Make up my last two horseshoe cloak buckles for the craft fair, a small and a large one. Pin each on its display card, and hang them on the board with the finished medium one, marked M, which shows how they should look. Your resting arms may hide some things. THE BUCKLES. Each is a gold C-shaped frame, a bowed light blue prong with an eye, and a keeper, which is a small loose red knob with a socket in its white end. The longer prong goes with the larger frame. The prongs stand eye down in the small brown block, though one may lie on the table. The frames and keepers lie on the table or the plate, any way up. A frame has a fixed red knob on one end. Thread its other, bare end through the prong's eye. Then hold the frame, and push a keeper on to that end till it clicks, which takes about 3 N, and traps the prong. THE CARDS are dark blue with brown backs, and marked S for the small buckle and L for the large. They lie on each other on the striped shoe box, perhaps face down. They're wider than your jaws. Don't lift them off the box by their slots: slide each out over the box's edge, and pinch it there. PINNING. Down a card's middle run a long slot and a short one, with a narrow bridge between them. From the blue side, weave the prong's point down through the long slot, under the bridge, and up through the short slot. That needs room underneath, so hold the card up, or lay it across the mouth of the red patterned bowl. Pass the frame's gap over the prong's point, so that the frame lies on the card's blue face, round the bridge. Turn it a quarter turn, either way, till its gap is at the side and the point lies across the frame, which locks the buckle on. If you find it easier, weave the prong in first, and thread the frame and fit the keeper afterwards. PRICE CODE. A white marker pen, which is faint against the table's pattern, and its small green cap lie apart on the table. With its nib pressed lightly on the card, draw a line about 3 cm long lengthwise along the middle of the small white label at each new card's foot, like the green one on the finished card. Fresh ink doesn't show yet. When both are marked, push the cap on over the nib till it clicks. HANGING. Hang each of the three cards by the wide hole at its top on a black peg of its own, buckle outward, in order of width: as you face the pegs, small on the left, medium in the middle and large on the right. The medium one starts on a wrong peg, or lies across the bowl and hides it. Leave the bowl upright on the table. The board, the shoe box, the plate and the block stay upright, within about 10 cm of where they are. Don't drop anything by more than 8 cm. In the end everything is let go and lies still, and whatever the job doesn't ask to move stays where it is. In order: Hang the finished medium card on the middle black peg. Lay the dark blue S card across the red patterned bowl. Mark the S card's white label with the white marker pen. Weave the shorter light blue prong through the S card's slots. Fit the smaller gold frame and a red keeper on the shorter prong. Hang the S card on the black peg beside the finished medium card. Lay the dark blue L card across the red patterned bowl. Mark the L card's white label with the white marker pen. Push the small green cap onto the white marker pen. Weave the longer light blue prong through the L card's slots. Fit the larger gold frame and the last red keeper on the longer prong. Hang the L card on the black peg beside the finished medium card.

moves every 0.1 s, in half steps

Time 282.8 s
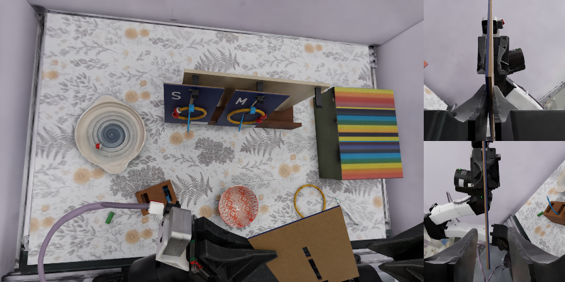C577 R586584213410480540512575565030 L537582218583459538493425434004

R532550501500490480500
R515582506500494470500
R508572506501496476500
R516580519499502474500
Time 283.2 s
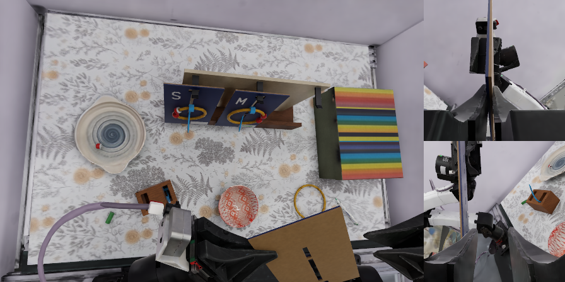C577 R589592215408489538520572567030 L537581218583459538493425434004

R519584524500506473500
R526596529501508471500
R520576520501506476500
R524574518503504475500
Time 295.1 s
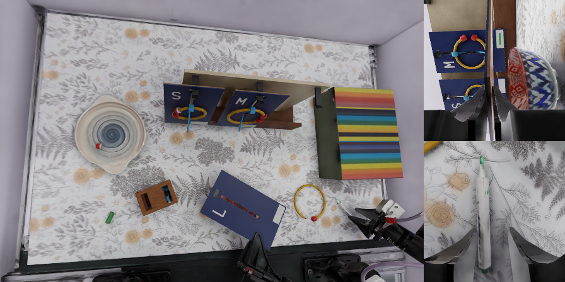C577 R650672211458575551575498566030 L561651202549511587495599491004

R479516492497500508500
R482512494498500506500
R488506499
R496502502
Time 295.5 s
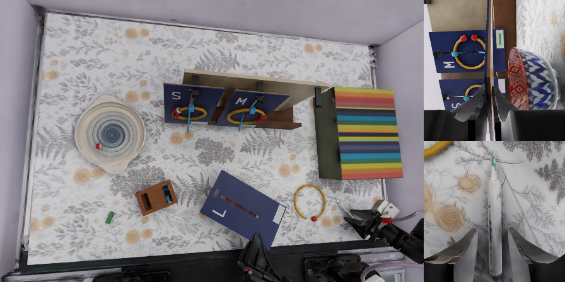C577 R648674209456575549575501566030 L561651202549511586495599491004

hold
hold
R499498502502500501480
R497498500500500503480
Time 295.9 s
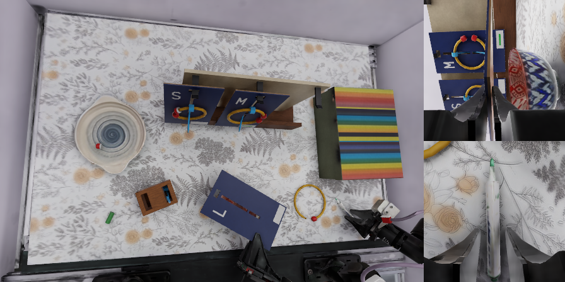C577 R648674210456575550575501566018 L561651202549511586495599491004

R498500499500500503485
hold
hold
hold
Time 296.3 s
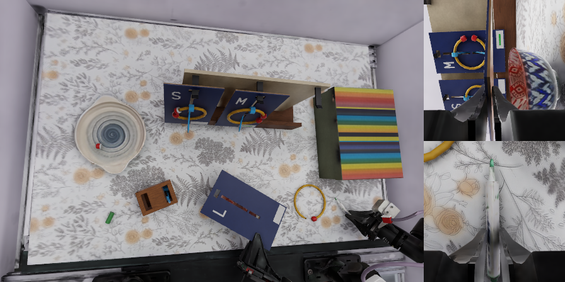C577 R648674210455574550575501566012 L561651202549511586495599491004

R501500498500500497488
R501500498500500497488
R501500498500500497489
hold
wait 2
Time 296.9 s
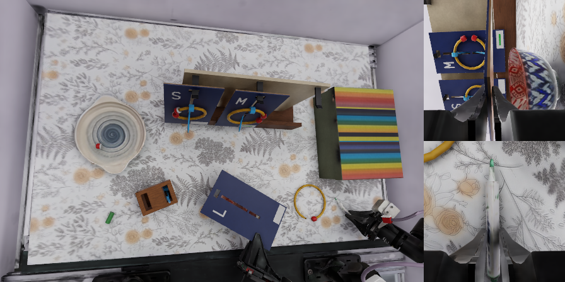C577 R647674210455574550575501566012 L561651202549511586495599491004

hold
hold
hold
hold
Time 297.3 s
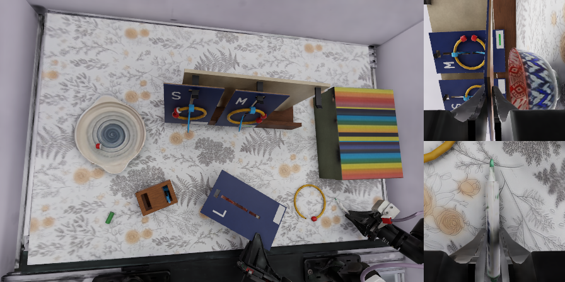C577 R647674210455574550575501566012 L561651202549511586495599491004

hold
R496472502498498499490 L497518500
R490442503496498499490 L496538502
R492442504 L496536502
R473434513485496496490 L497520500
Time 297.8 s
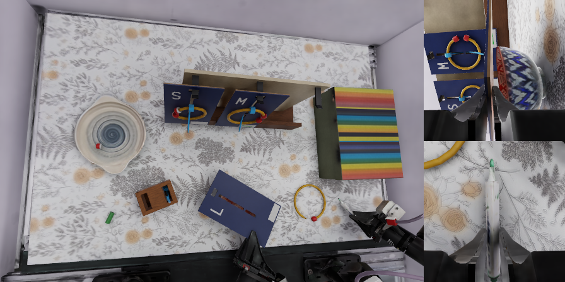C577 R647668211457575550575498566012 L560657202549512586491599491004

R453440513472494497490 L503496500499500494496
R442442512468494496490 L503488500499500492496
R443438510468502493490 L503490500
R444442506463508493490 L503490500
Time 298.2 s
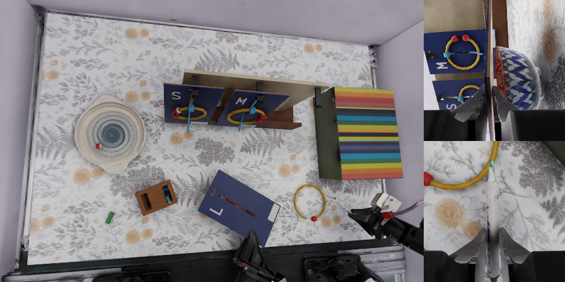C577 R637660213456582537568504573012 L560657202549512586493599491004

R439444505462508491490 L503492500
R436442505462510487490 L502492501
R436444502465512484490 L503492500
R433448500465512484490 L503494500
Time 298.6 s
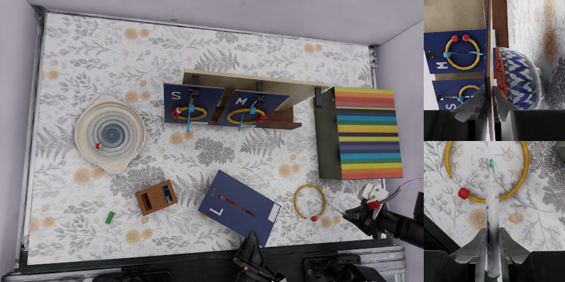C577 R625652214460589521566512575012 L560657202549511586493599491004

R432452497466514482490 L503494500
R431454496468516479490 L503494500
R429454495472514477490 L503494500
R429456492473516475490
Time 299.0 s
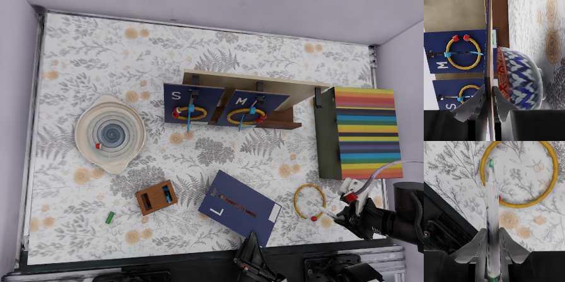C577 R612645213468594507566517573012 L560656202549511586494599491004

R429458492476516475490
R427460491477516473490
R425462487480514473490
R425464484483514472490
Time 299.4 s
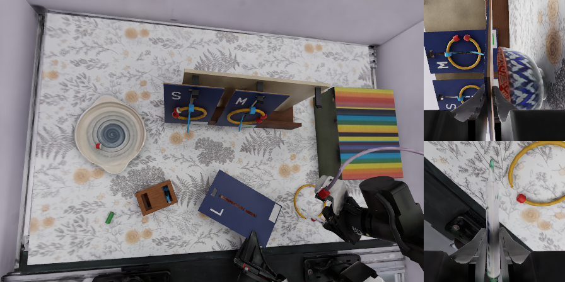C577 R599640211479598496568518571012 L560656202549511586495599491004

R430468483486514475490
R452476487491514478490
R461480489493514480490
R467482491494512481490
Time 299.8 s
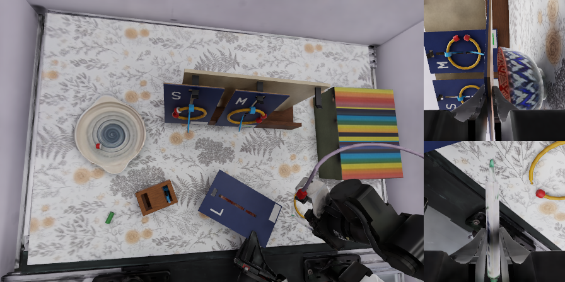C577 R590637208488599491572515567012 L560656202549511586495599491004

R463482493495508484490
R466484495497506488490
R474486495498506489490
R480488497498504489490
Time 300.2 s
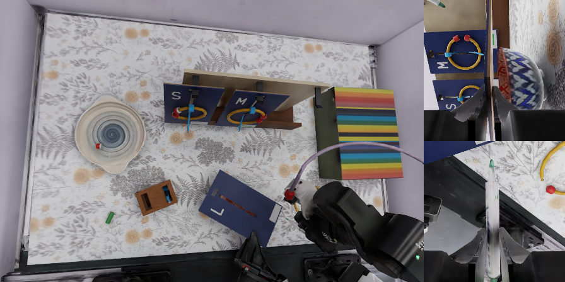C577 R585636207492599488574514565012 L560656202549511586495599490004

R480488497500502490490
R480490500500502490490
R480490500499502492490
R482490501500502493490
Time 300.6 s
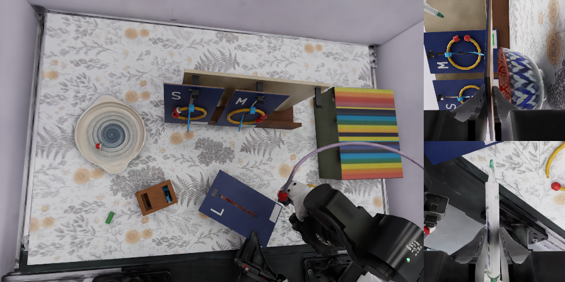C577 R582635206495599486575512565012 L560656202549511586495599490004

R486492502500500493490
R490492503
R494494505
R495494506
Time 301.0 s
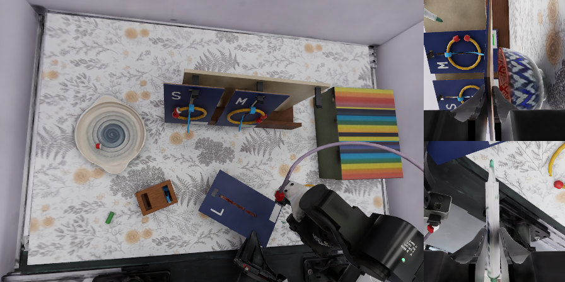C577 R581635205497599486576512564012 L560656202549511586495599491004

R495494506
R495494506
R495496506
hold
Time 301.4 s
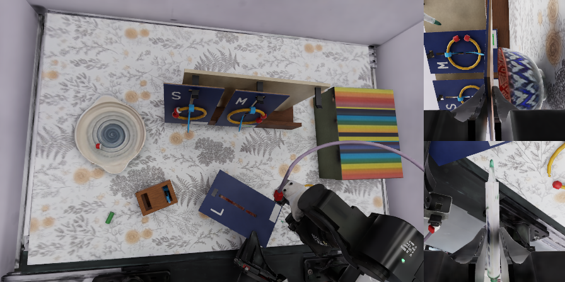C577 R581634206497599486575511565012 L560656202549511586495599491004

hold
hold
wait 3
R500518497 L502508501
R498534496 L502512501500498500496
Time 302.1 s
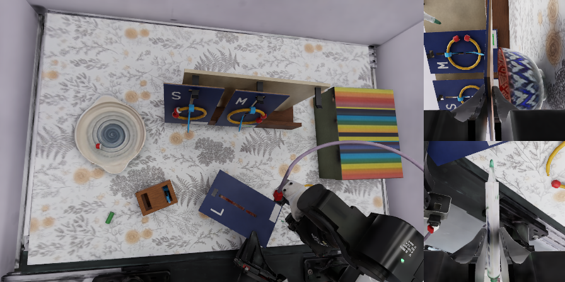C577 R581634206498599486575510565012 L560656202549511586495599490004

R499544494 L504516501
R499540494 L503516500
R498534499 L500514500
R497530500 L497508500
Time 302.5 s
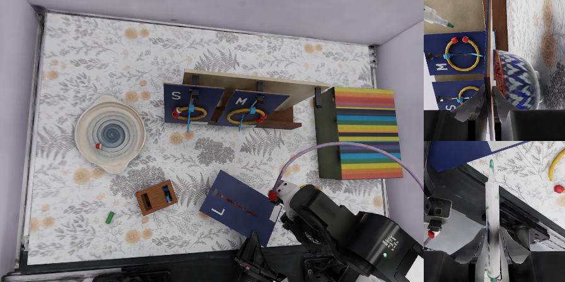C577 R581639205499599486575510565012 L561658202549511586493599491004

R501532498 L497506500
R502532497 L497506500
R502530497 L497506500
R501528498 L498504503
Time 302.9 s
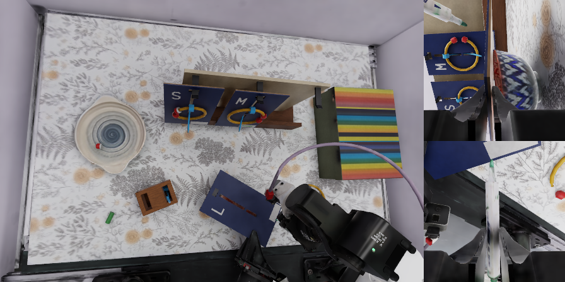C577 R581643205499599485576510565012 L561658202549511586494599490004

R501526498 L498502503
R501520498
R502516497
R504512495
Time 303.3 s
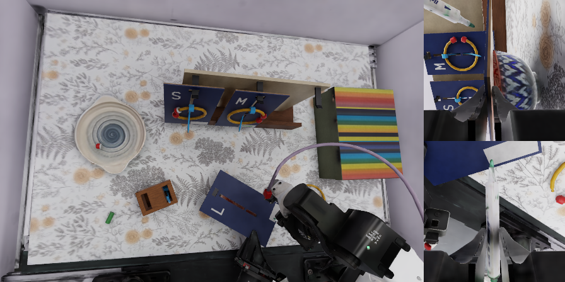C577 R580645205499599486576510565012 L561658202549511586495599490004

R504510495
R506510495
R506508495
R506506495
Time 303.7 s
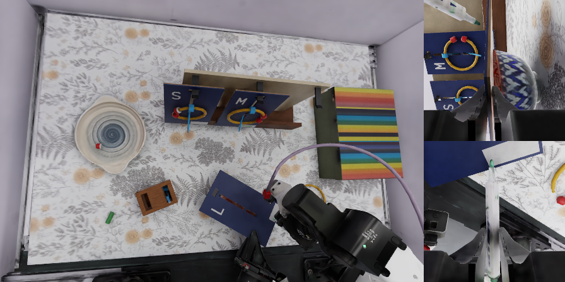C577 R581646205499599485576510565012 L561658202549511586495599490004

hold
hold
R500494500
hold
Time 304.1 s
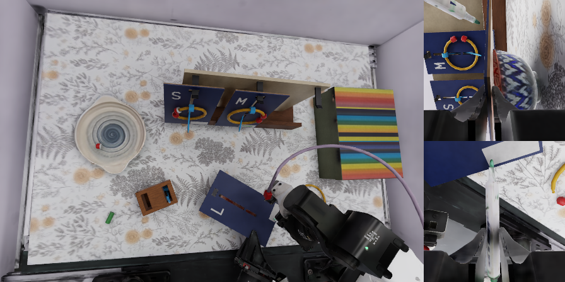C577 R581646205498599486575510565012 L561658202549511587495599490004

hold
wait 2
R500506500
R503512500
R503516500498502499490
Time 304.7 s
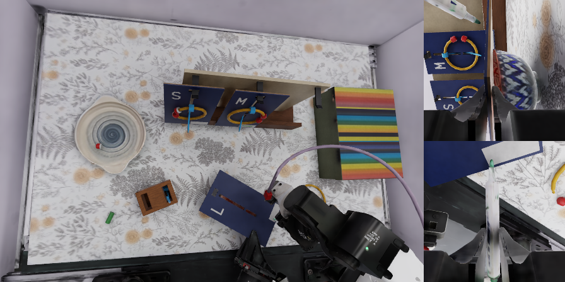C577 R581646205498599486575510565012 L561658202549511587495599490004

R503518500
R500512503
R498508503
R499506504
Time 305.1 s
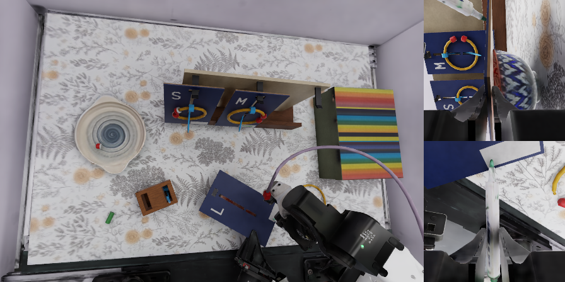C577 R581648204499599486576510565012 L561658202549511587495599490004

R499504504
R499504504
R499504504
R498504503
R498504503
R499504502
R499504502
R499504502
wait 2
R501502506
R501502508500502500490
R503502510
R503502512
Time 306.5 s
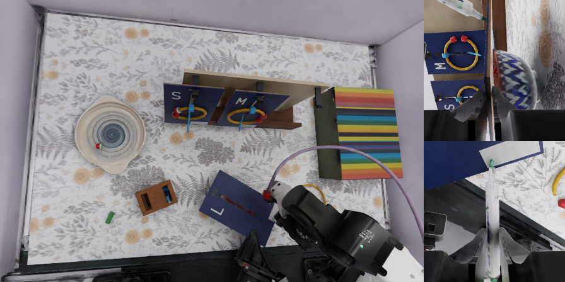C577 R581648205498599486576510564012 L561658202549511587494599491004

R505504514
R508504513
R509502512
R511502508
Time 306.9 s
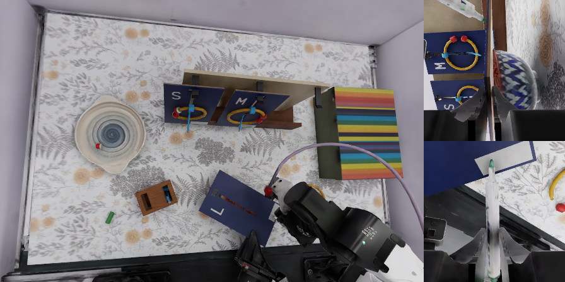C577 R581648207497599488577510563012 L561658202549511587494599491004

R511502508
R513502510
R511502508
R510502507
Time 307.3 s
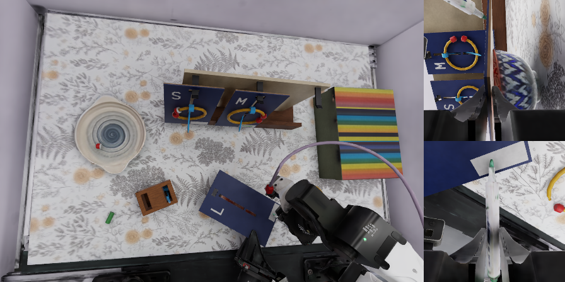C577 R582649207496599487577511563012 L561658202549511587494599491004

R508502503
R508502503
R506502502
R505500504
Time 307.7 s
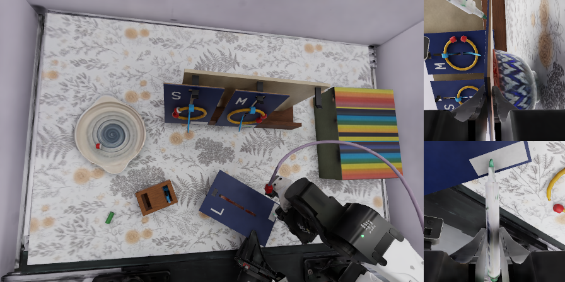C577 R582649207497599485576512564012 L561659202549511587494599491004

R505498504
R502496504
R502496504
R500496503
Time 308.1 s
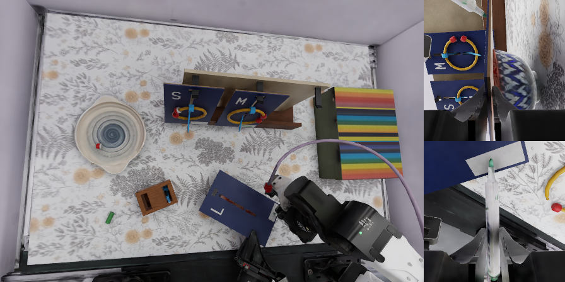C577 R583649208498599485576511564012 L561659202549511587494599491004

R499496502
R497496500
R497496500
R497496500
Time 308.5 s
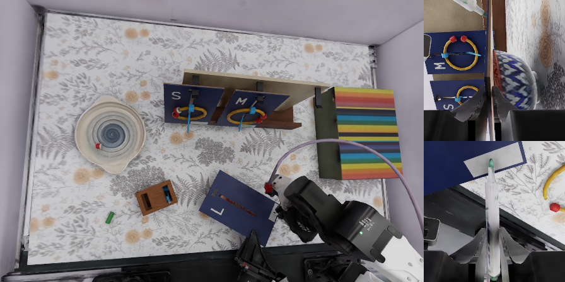C577 R583649208499599486576510564012 L561658202549511587495599490004

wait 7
R500500497
hold
R502500497
R505502496
R507502498
R510502500
R512502501
R513504502
R515504504
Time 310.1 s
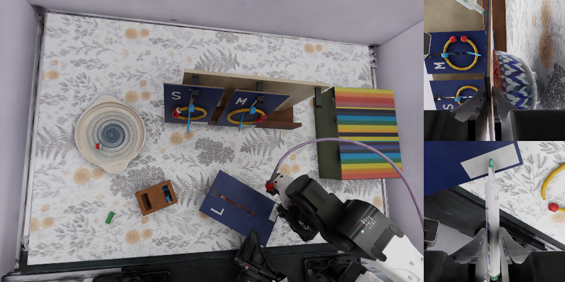C577 R583649209498599486577510563012 L561658202549511587495599490004

R515504504
R514504505
R514506505
R514506505
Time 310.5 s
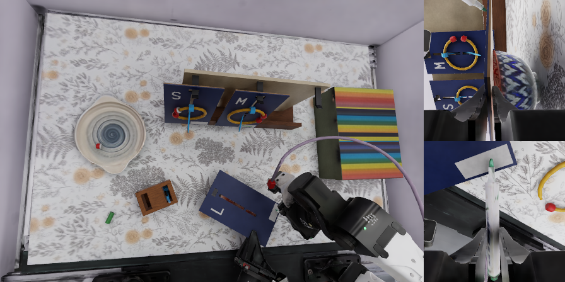C577 R584649210498599486577510563012 L561658202549511587495599490004

R514506505
R512506501
R510506500
R507506498
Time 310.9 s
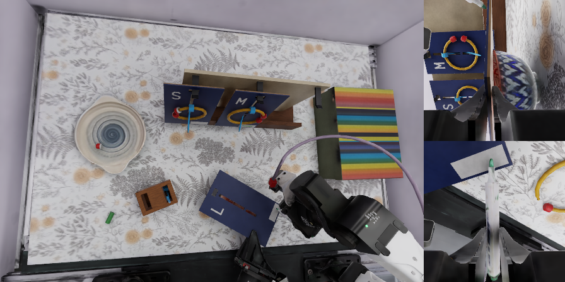C577 R585649210498599486577510563012 L561658202549511587495599490004

R507506498
R507506498
R507506498
R507506498
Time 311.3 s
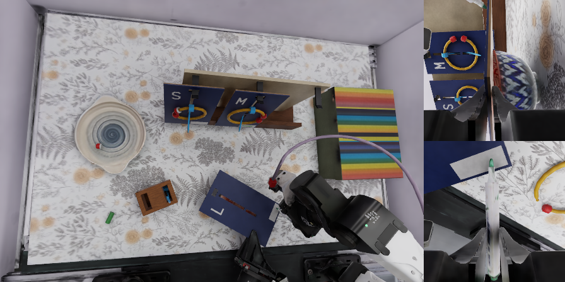C577 R585650211498599486576510564012 L561658202549511587495599490004

R505504496
R504502498
R502502497
R502500497
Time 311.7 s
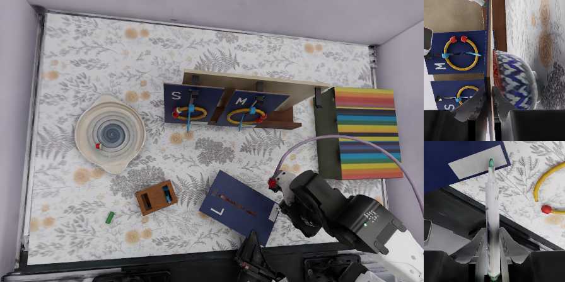C577 R585650211498599486576511564012 L561658202549511587494599491004

R502500497
hold
R501488498
R501478498
R501470498
R500470500
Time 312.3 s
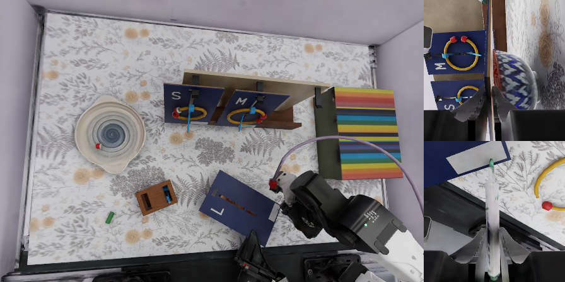C577 R586649210499599484576510564012 L561658202549511587494599491004

R494468505 L498504499500498497514
R492466507 L498508499501498498508
R492464507 L498512499501498498507
R492462507 L497518500
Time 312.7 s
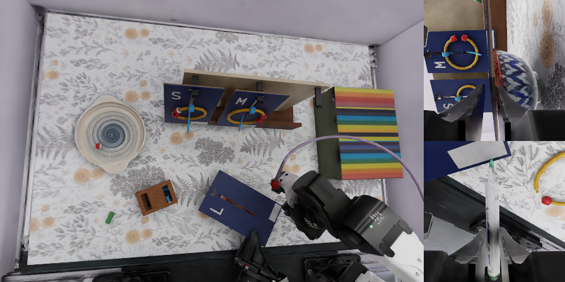C577 R586647210500599484576510564012 L561658202549510587496599491012

R492462507 L497522500
R492468507 L497520500
R495474506 L499514502
R495480506 L499510502
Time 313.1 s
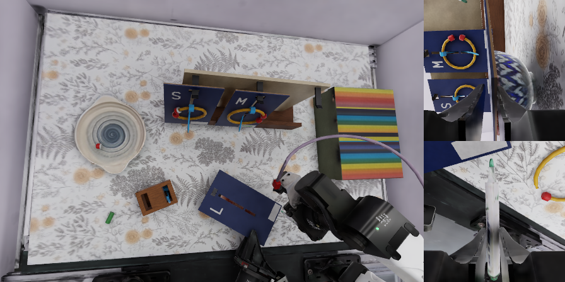C577 R586645210500599484577510564012 L561660202548510587496599491012

R494482508 L499510502
R491482508505500504490 L497512500
R491482508505500504490 L497512500
R492484507 L497510500
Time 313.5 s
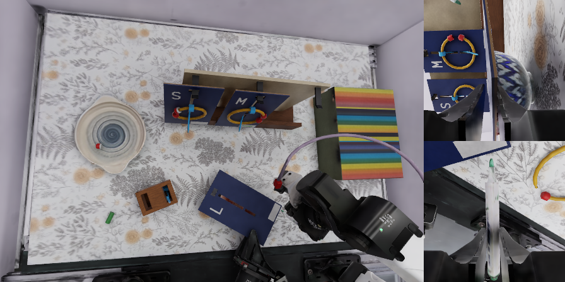C577 R586643210499599485576510564012 L561660202548510587496599491012

R496490502 L497506500
R498496499
hold
hold
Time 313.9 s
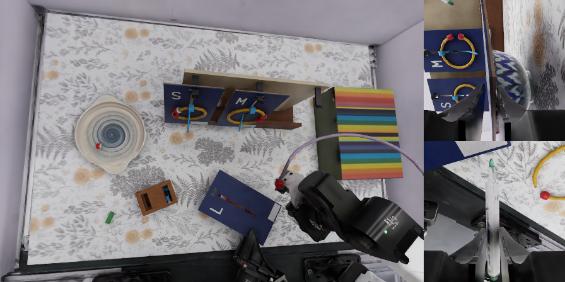C577 R586642210498599486576511564012 L560661203548510587495599491012

hold
L501502498499500502518
L501502498499500502518
L491502478499500502513
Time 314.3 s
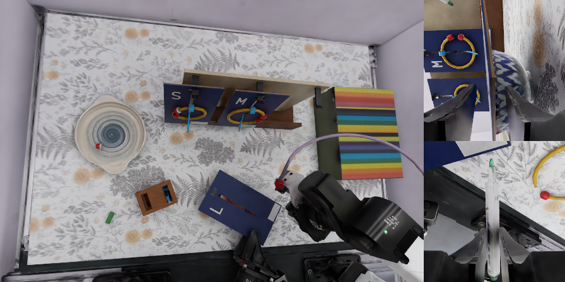C577 R586642210498599486576511564012 L560661202548510587495599491029

L478502459
L467502441
L458500436
L439474468496494492500
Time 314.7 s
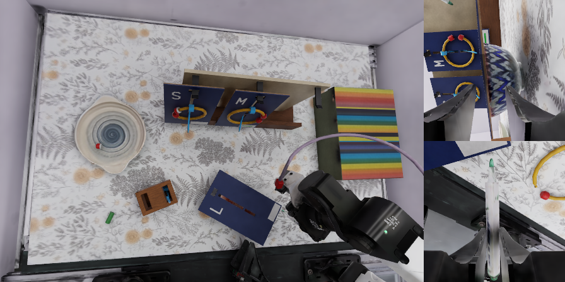C577 R586642210498599486576511564012 L558662193551511585494599491029

L425450497494488488500
L417436518494486485500
L423438540491480486500
L431454556490478490500
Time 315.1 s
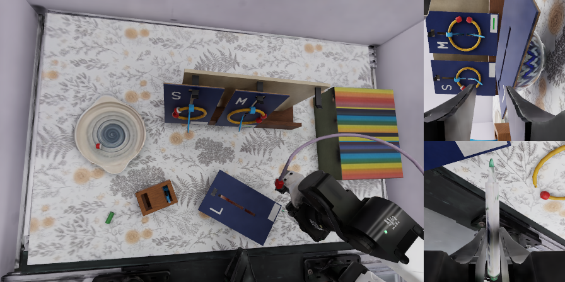C577 R586642210498599486576511564012 L551652193549510587504599487029

L432466572488476496500
L446486557490482503500
L453492557488486503500
L460496560484488505500
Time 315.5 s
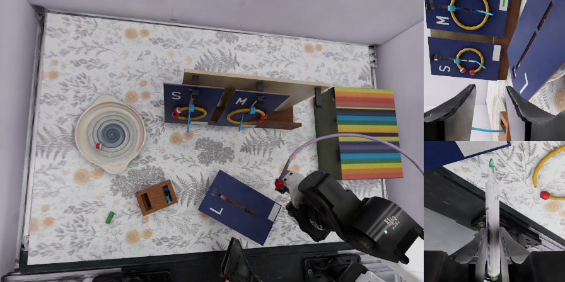C577 R586642210498599486576511564012 L543644203537512592512598483029

L458490576480484503500
L470490557483488500500
L476488552481492496500
L475490554479494495500
